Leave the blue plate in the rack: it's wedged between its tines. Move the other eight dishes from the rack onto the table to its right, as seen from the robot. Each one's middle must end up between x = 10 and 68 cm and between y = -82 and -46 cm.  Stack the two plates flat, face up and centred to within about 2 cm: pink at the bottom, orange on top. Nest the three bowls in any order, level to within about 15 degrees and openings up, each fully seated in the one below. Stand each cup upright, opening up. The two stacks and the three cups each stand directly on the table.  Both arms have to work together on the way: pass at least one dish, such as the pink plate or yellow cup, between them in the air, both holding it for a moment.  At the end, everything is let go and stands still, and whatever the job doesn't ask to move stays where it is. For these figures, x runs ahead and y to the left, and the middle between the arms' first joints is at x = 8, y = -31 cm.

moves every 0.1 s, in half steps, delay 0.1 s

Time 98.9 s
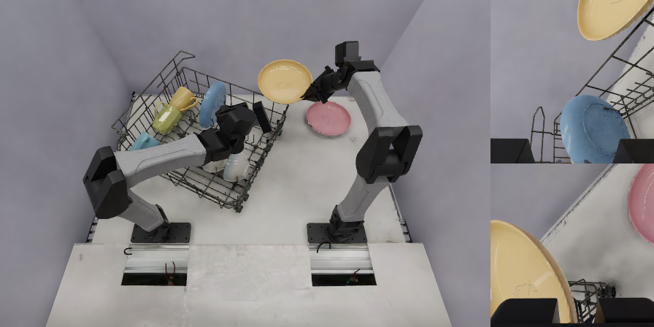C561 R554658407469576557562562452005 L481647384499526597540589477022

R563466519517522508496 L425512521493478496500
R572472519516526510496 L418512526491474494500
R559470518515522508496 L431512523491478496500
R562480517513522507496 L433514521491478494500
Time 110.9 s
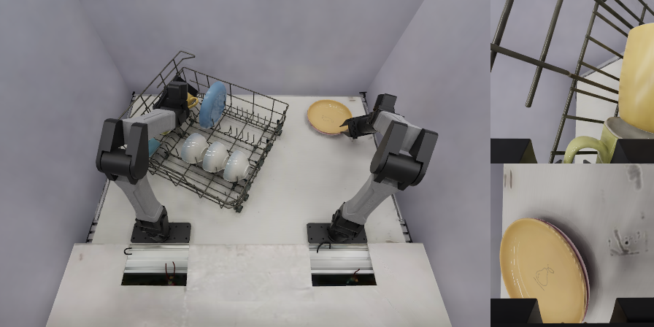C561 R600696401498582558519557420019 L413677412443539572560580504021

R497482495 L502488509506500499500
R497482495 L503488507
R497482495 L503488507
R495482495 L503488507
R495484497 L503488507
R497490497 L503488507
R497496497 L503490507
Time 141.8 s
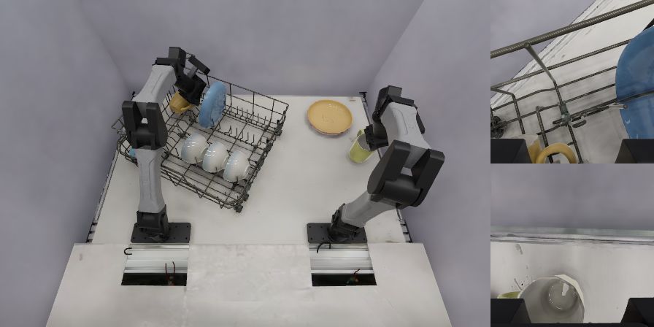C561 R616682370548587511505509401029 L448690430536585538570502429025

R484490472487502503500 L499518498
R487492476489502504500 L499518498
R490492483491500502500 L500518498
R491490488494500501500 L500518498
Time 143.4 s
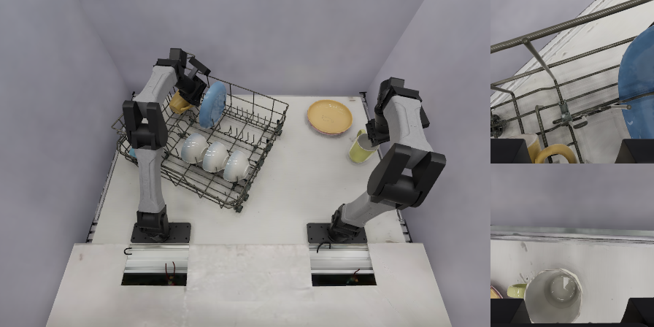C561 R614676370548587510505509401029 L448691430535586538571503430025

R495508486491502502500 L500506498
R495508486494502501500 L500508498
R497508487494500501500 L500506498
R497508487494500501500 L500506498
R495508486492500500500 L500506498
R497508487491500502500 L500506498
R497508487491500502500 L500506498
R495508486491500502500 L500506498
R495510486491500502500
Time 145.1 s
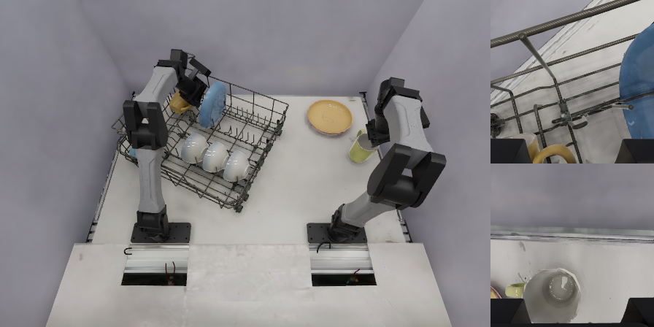C561 R614676369548587510505508400029 L448692430534586538571503430025

R496510493493500503500 L500498500500502500475
R484510498494492507516 L500498500500502500488
R472510506493486513516 L500498500500502500490
R450504521495476521508 L500498500502502500490
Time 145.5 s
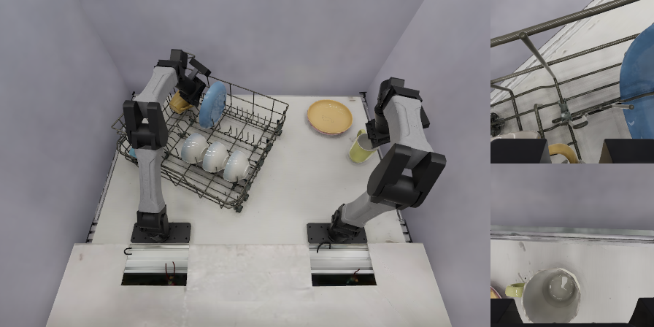C561 R614676369548587510506508400042 L448692430534586538572503430010

R430500535497466528500 L500498502502502500490
R414500543498458534500 L500498500
R406504541496454536500 L500496500
R429512524493466529500 L500496500
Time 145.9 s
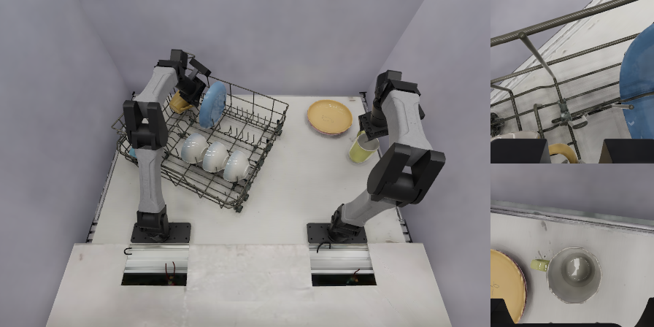C561 R606672375537591520519513403043 L448692430534586538572502430010

R426508519493464529500 L501484496
R421504520495462532500 L501474494
R435506515494468525500 L501474494
R426502519496464528500 L504450491504502501490
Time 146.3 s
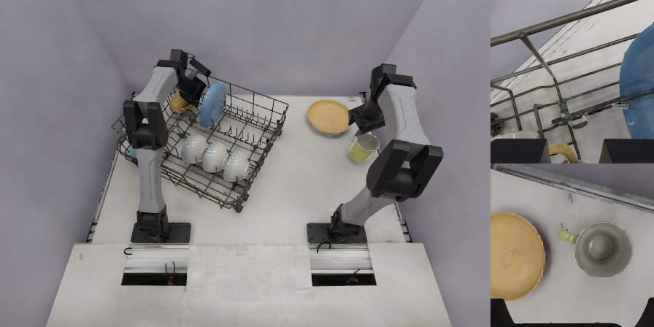C561 R596670380523594526533518407043 L448692430534586538572502430010

R418500518495460530500 L508426485506502501490
R433502513494468525500 L507426487506500501490
R431500513496466526500 L513400489515500499490
R431500506494466525500 L521374489519502498490
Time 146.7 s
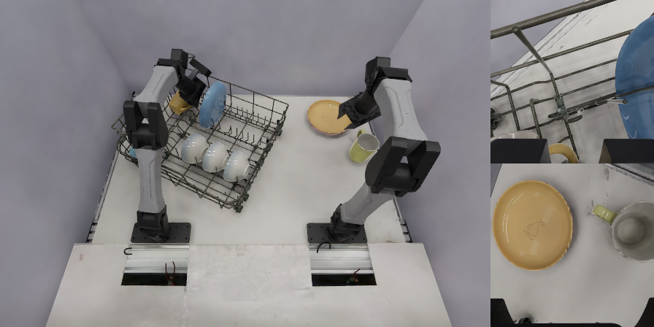C561 R586667385508594532545526414043 L448691427532588535572501431010

R435500507494468523500 L524366487521502497490
R426498507496464526500 L531348481526502496490
R425496505496464526500 L535338475528502494490
R442502501495472521500 L523360483524500495490
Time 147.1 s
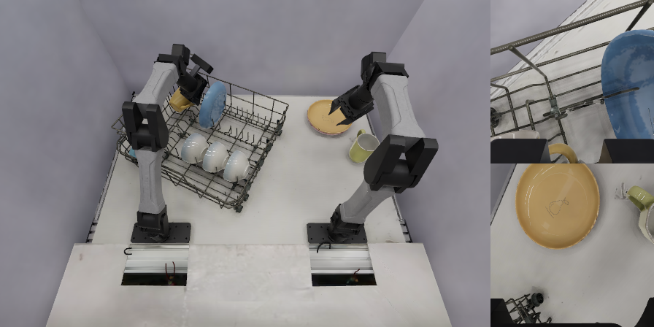C561 R578664387496594535553532422043 L451684425533587536572502430010

R451504499493476519500 L513376487523500497490
R445502497493472519500 L511378486521498497490
R432494502496466524500 L516370475521498499490
R432494502497466522500 L519366474521500497490
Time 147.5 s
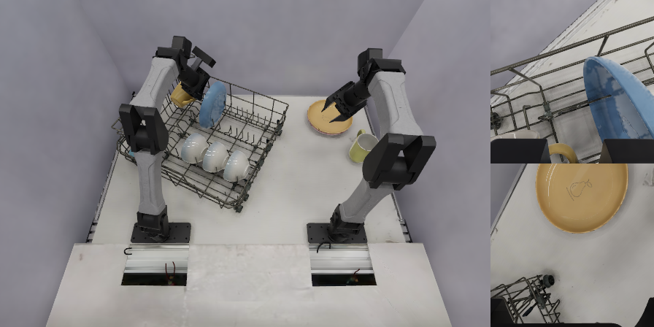C561 R571661388484592536560538429043 L455675422534586539571503430010

R433492498496466524500 L525350473528502496490
R435492495496466524500 L523344471531504497490
R435492495496466524500 L521344470533504498490
R434492493496466524500 L527346465535508498490
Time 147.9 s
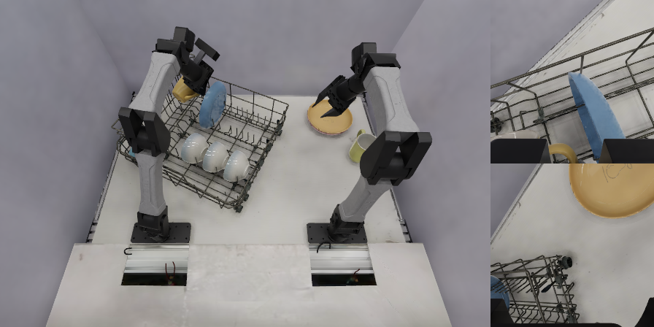C561 R562657390471589536566546440043 L460664419536584541570506429010

R436492491496468524500 L532350460539512499490
R437492489496468524500 L535352457539514499490
R451498490495474519500 L525370465537512499490
R449496490497472520500 L529380464537516499490
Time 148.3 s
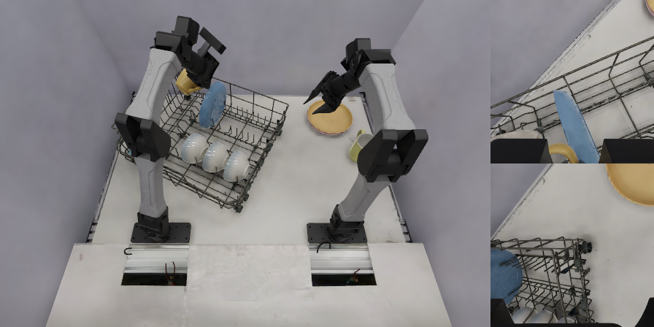C561 R554653389458584534569554451043 L467651414539579547565512425010

R447494490497472520500 L532386460539518499490
R443490489499468522500 L541388456541522499490
R453496491496474518500 L536396468539520499490
R451494488495474519500 L544400469544522496490
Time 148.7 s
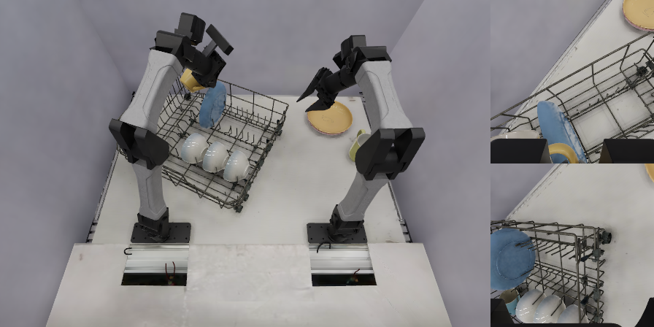C561 R547648389447578532569562463043 L476642406544575549557519420010

R450492486497472520500 L546408470545522494490
R444488485499468522500 L552412463547524495490
R441484482498466524500 L563416459547528493491
R441482482500466527500 L569422461550530489491
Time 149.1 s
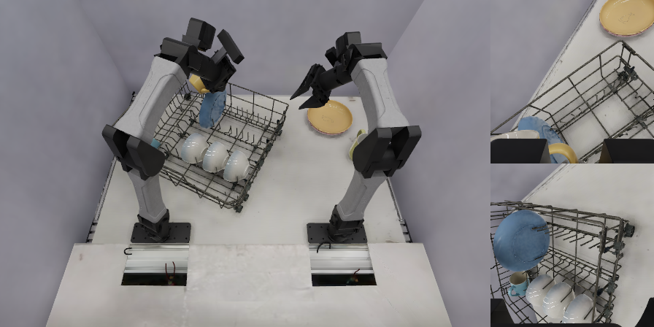C561 R541645388438574528568568472043 L483641399549572549548524416010

R443484480498466524500 L564430464548528489491
R445484479498466524500 L558442464546526488491
R445482479500466525500 L555448468544526488491
R446482475500468527500 L553454465544526488491
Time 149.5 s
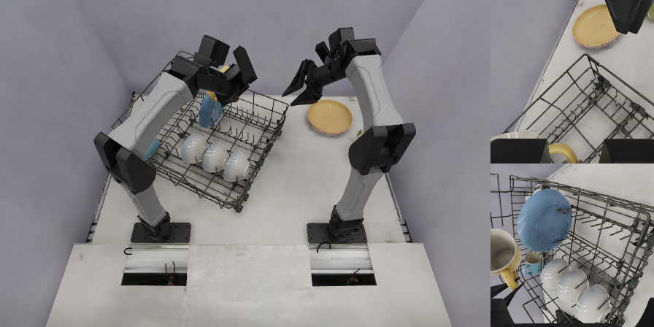C561 R533640386428566522564575486043 L494644389557568545534531411010

R450482476498470526500 L550458462542526487491
R452482478498470524500 L548460462542526487491
R453480483500472525500 L544462461541526485491
R462490487497478520500 L531446481539518484491
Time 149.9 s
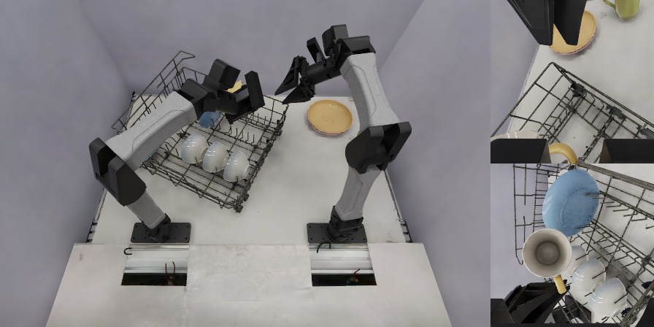C561 R527635383419557514557582498043 L502652379563567540520535409010

R462498489496482516500 L527450480537516484491
R460504495499484514500 L528456478534518485491
R455506498499484514500 L526466469532518485491
R462508503499488512500 L522460478530516487491
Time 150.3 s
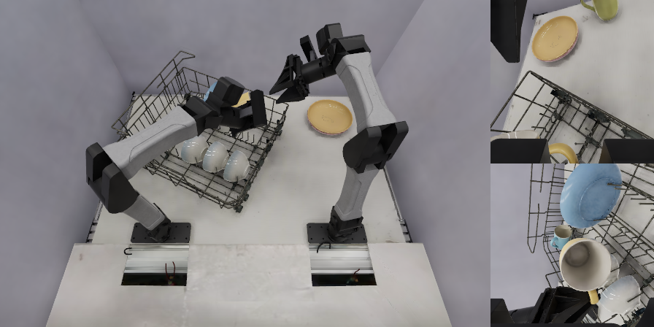C561 R522632380414551509551586504043 L505657372566565536511539409010

R464518504496490509500 L519456488528512486491
R466528506492494506500 L515450495526510486491
R466534504489494504500 L515446499526508486491
R473534502487496503500 L512442503524506485491
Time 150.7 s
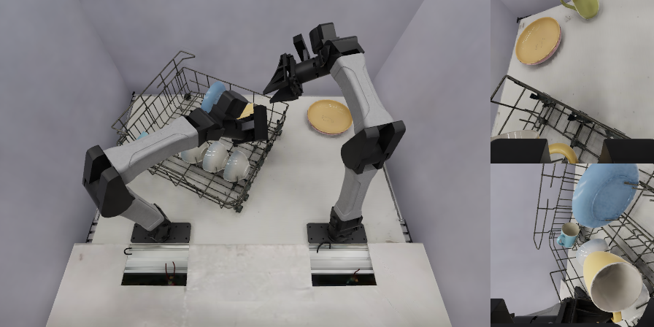C561 R517631380413548507548587509043 L507663366567566532505540408010

R481526502489496504500 L510436511524504485491
R487526503489498502500 L505440512522502487491
R491522502491498502500 L502444511520502486491
R491520502491498502500 L500450508517502488491
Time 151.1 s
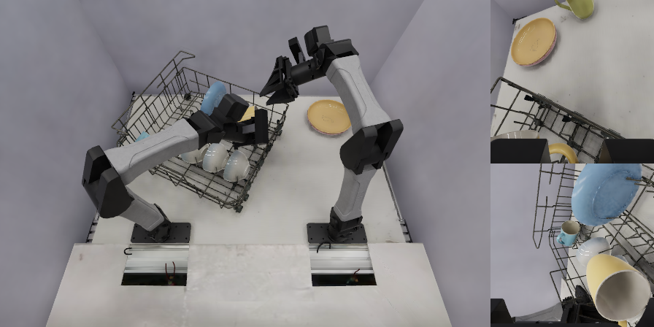C561 R515633380412548505548587508043 L507664365567567531503540408010

R491520502491498502500 L501454506515502489491
R492518500491498502500 L501452506515502489491
R492518500491498502500 L501454504512502491491
R492518498491498502500 L499456504512502491491
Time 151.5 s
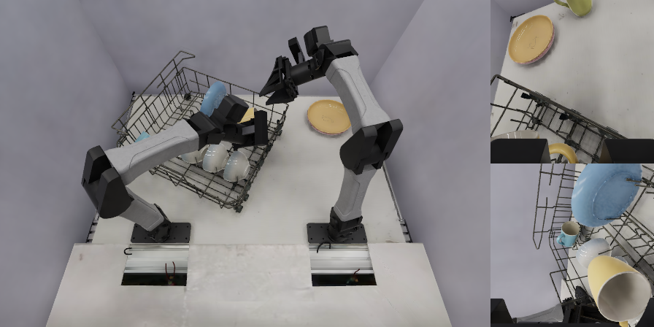C561 R515633380412548506548587508043 L507665365567568531503539408010

R492516498491498502500 L499456504512502491491
R492516498491496502500 L501456504512502491491
R495514497491496502500 L501456506512502491491
R495514497491496502500 L501454506512502491491
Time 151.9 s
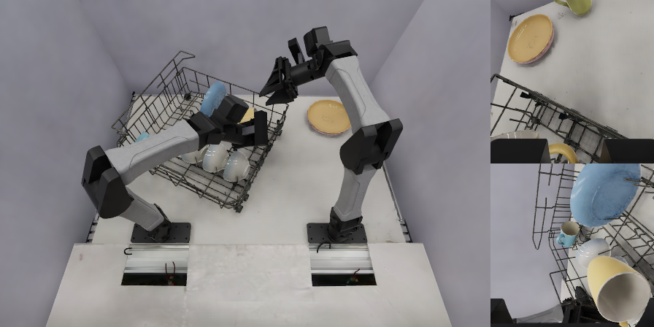C561 R515634380412548506548587507043 L507666364567568531503539408010

R493514496491496502500 L501454506512502491491
R495514497491496502500 L501454506512502491491
R495514497491496502500 L503454507513502489491
R495514497491496502500 L503452507513502489491
R493514496491496502500 L503454507513502489491
R495514497491496502500 L503456507512502491491
R494514499492498500500 L503456507512500491491
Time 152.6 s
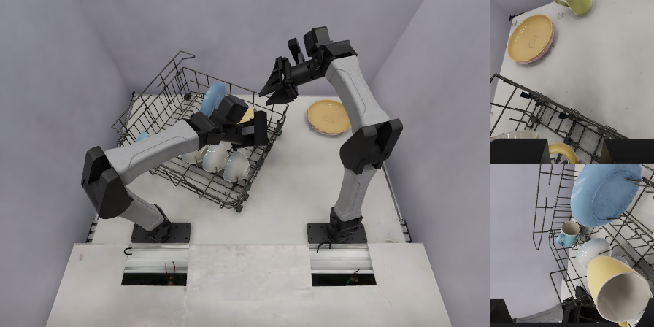C561 R515634380412547505548588507043 L507665364567568531503539408010

R494514499492498500500 L503458507512500491491
R494514499492498500500 L503458507512502491491
R494514499492498500500 L503458507512502491491
R494514499492498500500 L503458507512502491491
R494514499492498500500 L503458507512502491491
R496514499492498500500 L503458507512502491491
R498514500494498501500 L503460507511502490491
R500512500 L504470507508500492491
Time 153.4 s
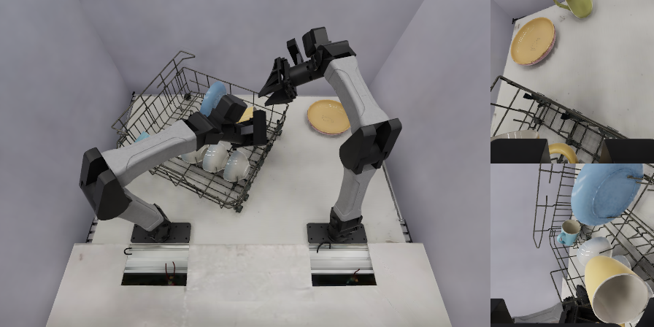C561 R514634380412547504547588507043 L506662364568566532503542409010

R500508498 L506482508505500495491
R500508500 L508488508
R500508500 L506490510
R500508500 L506490510
R500508500 L506490510
R500508500 L508490508
R498504501498500501500 L508490508
R496500501501502502500 L508490508
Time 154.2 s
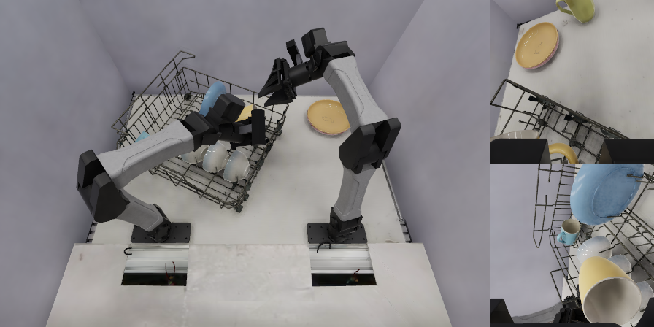C561 R514635380412547503547588506043 L506661364569565533503542409010

R490504500503504507500 L506490510
R482506498504506509500 L506490510
R475504492507508512500 L506490508
R472494489515508514500 L509490506
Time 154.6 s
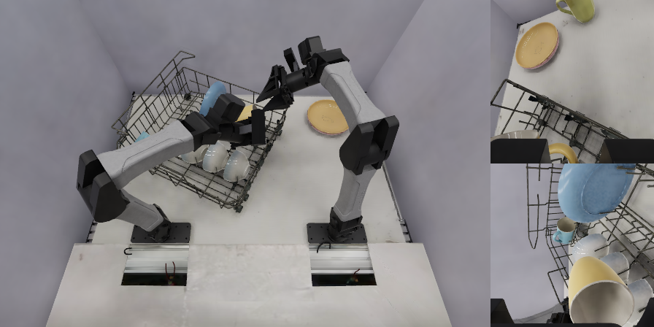C561 R512641379412547502547588499043 L506661364569565533503543410010

R471488493517508514500 L509490506
R473488502518508510500 L506490508
R475490509515506508500 L506490508
R477490509513506505500 L506490508
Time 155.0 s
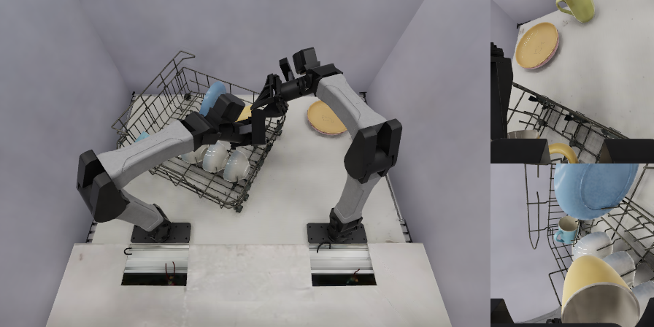C561 R508645377410544503543590498043 L506661364569565533503543410010

R481488510514506503500 L508490508
R484488508514506501500 L506490508
R486488509514506501500 L506490508
R488488509512506501500 L508490508
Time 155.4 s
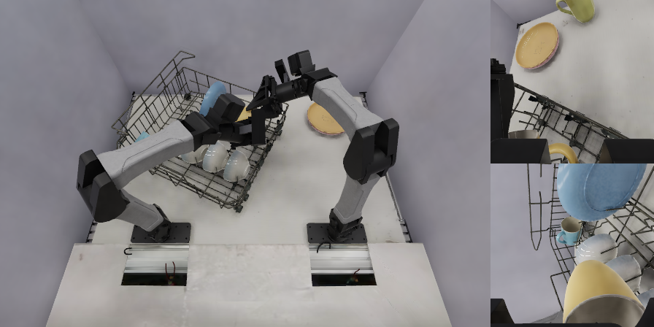C561 R504646377409542503542591499043 L506661364569565533503543410010

R488490507511506498500 L509490506
R490490506511506498500 L509490506
R492492506511506498500 L506490508
R498490508511506498500 L506490508
